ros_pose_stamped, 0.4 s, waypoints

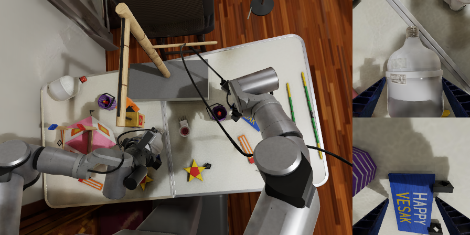R 421 -316 21, -3 -1 -100, 73 -68 -2, 89. L 258 81 60, 27 -2 -96, -56 -82 -14, 102. Camera 284 -201 903, 11 19 -98, 0 -98 -19
right_pose: {position: {x: 0.4205, y: -0.3164, z: 0.0209}, orientation: {x: -0.916, y: -0.401, z: 0.017, w: 0.004}}
right_gripper: {position: 0.0892}
left_pose: {position: {x: 0.2580, y: 0.0805, z: 0.0603}, orientation: {x: -0.944, y: 0.302, z: -0.131, w: 0.032}}
left_gripper: {position: 0.1021}

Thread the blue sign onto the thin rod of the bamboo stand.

right_pose: {position: {x: 0.4190, y: -0.3213, z: 0.0539}, orientation: {x: -0.917, y: -0.399, z: 0.009, w: 0.012}}
right_gripper: {position: 0.0901}
left_pose: {position: {x: 0.2446, y: 0.0763, z: 0.1168}, orientation: {x: -0.943, y: 0.307, z: -0.123, w: 0.033}}
left_gripper: {position: 0.0968}
